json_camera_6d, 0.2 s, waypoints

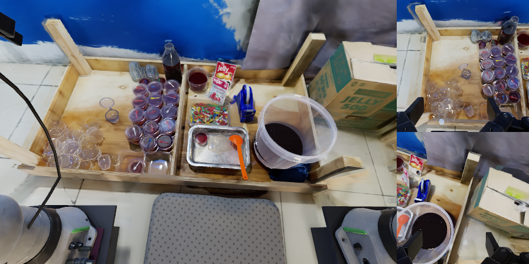R 462 -196 418, 0 3 100, 98 -22 1, 88. L -399 -185 403, -3 4 100, 100 7 3, 88. Camera 830, 0 -45 -90
{"right": {"position": [0.462, -0.196, 0.418], "rotation": [-0.222, -0.975, 0.031, 0.975, -0.222, 0.007], "gripper": 0.088}, "left": {"position": [-0.399, -0.185, 0.403], "rotation": [0.072, -0.997, 0.042, 0.997, 0.073, 0.027], "gripper": 0.088}}

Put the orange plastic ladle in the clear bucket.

{"right": {"position": [0.425, -0.205, 0.445], "rotation": [-0.398, -0.915, 0.068, 0.917, -0.399, 0.003], "gripper": 0.088}, "left": {"position": [-0.373, -0.179, 0.434], "rotation": [0.085, -0.991, 0.101, 0.996, 0.086, 0.008], "gripper": 0.088}}
